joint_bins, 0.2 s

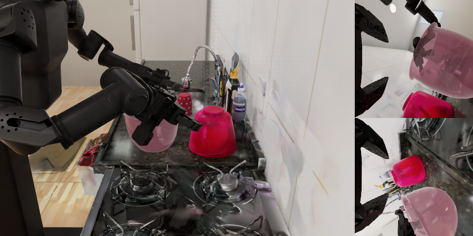R joints -22 -43 19 -115 115 -54 -11, 491 -73 296, 45 75 -49, -69 64 34, 95. L joints -5 55 -28 -95 -104 5 66, 398 140 354, 21 -94 29, 91 8 -40, 95. Camera 457 -1094 747, -1 91 -41, 100 1 0

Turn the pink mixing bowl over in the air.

128 128 128 128 128 128 128 255 120 103 120 147 155 127 156 255
